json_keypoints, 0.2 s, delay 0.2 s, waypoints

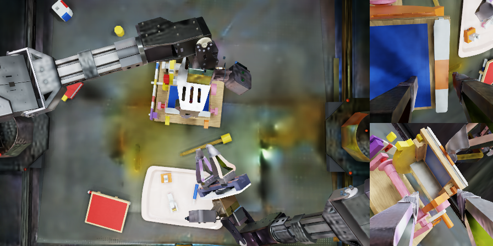R -39 -44 123, 88 48 3, 27 -54 79, 36. L 61 0 148, -49 7 -87, -87 7 49, 33. Camera -6 -4 846, 4 1 -100, 1 -100 -1
{"right": {"points": [-144.3, -102.1, 119.7, -46.7, -29.3, 101.1, -31.6, -59.6, 145.4]}, "left": {"points": [119.4, -8.1, 252.7, 37.7, 1.6, 161.4, 83.4, -2.0, 135.4]}}

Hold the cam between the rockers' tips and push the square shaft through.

{"right": {"points": [-144.5, -101.8, 119.1, -46.7, -28.9, 100.7, -31.6, -59.8, 145.5]}, "left": {"points": [113.6, -12.2, 256.7, 31.5, -2.0, 165.8, 77.6, -6.1, 139.3]}}
